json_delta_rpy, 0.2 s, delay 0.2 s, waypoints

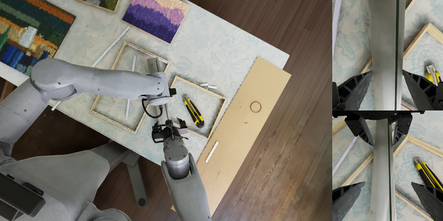R 326 -190 112, 43 36 -83, 63 -78 -1, 82. L 402 -110 77, 1 0 -100, 65 -76 0, 54. Camera 323 -180 960, 5 2 -100, 48 -87 0

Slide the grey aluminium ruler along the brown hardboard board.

{"right": {"position": {"x": 0.4, "y": 12.7, "z": -0.4}, "rotation": {"roll": 0.4, "pitch": -0.9, "yaw": 1.6}}, "left": {"position": {"x": -0.4, "y": 0.0, "z": -0.4}, "rotation": {"roll": 0.0, "pitch": 0.0, "yaw": -0.1}, "grip": 0.16}}
